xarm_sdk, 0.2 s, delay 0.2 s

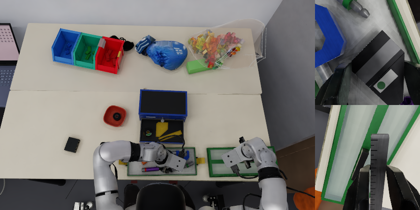R 233 -299 108, 2 0 -100, 91 42 2, 16. L 201 -46 20, -15 -39 -91, -93 37 -1, 50. Camera 63 20 1018, 37 0 -93, 3 -100 2
right.set_servo_cartesian([233.1, -299.4, 107.6, 179.1, 0.3, 114.5])
right.set_gripper_position(165)
left.set_servo_cartesian([201.2, -45.6, 19.7, -179.4, -24.8, -112.2])
left.set_gripper_position(520)

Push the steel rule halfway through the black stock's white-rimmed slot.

right.set_servo_cartesian([233.1, -299.4, 107.6, 179.0, 0.3, 114.6])
right.set_gripper_position(0)
left.set_servo_cartesian([199.4, -46.6, 20.6, -179.8, -25.2, -112.5])
left.set_gripper_position(74)
